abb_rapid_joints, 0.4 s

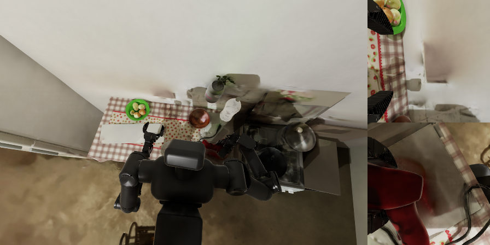R joints 17 -50 6 -114 47 -35 82, 218 -296 81, -10 6 -99, 55 84 0, 69. L joints 39 11 1 -115 6 -2 -3, 365 240 154, 95 -12 -28, -14 -99 -3, 105. Camera -3 5 1350, 31 2 -95, 8 -100 1
T_ROB_R: MoveAbsJ [17.4,-49.7,6.2,-113.7,46.7,-35.3,82.2], vmax, fine, tool0;
T_ROB_R: g_MoveTo 68.9;
T_ROB_L: MoveAbsJ [39.2,10.7,1.5,-115.3,5.7,-2.5,-3.4], vmax, fine, tool0;
T_ROB_L: g_MoveTo 105.2;

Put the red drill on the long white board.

T_ROB_R: MoveAbsJ [11.7,-47.0,7.8,-111.6,44.8,-31.3,86.3], vmax, fine, tool0;
T_ROB_R: g_MoveTo 28.2;
